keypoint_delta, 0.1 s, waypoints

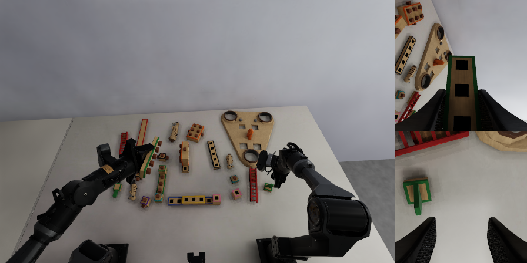R 315 791 396, 12 97 22, 37 -25 89, 49. L -169 540 345, 55 35 76, 22 -94 28, 31. Camera 887, -2 79 62, 100 3 0

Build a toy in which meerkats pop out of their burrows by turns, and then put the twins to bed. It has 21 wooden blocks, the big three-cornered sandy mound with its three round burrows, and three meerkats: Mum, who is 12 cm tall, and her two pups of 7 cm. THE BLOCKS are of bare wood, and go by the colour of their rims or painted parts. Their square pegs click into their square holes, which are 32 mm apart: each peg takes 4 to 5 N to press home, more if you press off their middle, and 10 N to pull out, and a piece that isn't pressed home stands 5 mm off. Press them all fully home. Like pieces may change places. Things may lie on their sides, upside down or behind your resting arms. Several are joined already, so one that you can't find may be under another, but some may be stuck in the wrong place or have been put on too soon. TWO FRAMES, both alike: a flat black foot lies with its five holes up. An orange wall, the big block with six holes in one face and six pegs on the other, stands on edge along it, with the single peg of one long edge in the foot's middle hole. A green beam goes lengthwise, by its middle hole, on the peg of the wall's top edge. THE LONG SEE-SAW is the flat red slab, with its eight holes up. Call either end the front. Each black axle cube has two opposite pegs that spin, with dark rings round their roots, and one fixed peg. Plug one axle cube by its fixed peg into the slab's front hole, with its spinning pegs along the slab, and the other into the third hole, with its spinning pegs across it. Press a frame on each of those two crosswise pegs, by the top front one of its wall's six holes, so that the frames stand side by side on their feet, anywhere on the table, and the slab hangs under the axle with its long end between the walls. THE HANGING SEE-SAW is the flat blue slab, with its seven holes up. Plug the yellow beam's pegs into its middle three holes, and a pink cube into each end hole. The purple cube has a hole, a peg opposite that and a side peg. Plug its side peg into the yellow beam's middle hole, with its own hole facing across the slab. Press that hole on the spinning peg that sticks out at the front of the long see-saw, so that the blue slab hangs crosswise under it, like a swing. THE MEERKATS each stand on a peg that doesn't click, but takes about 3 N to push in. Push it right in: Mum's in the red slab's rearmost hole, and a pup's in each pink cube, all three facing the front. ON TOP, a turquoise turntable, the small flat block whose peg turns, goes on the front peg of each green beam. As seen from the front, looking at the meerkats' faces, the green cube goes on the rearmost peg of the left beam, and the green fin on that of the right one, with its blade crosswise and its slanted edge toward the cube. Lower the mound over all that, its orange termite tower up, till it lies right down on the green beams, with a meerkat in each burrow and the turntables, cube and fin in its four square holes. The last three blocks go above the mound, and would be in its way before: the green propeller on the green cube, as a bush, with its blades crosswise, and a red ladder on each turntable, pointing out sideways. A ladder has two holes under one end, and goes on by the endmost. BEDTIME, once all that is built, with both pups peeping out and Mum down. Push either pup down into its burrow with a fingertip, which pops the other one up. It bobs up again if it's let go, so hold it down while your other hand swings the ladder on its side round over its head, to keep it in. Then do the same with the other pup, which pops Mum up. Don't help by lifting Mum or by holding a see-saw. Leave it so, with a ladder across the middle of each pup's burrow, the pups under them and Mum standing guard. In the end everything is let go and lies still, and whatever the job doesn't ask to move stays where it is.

R513472498517487587521444563 L500500500493529491507471509
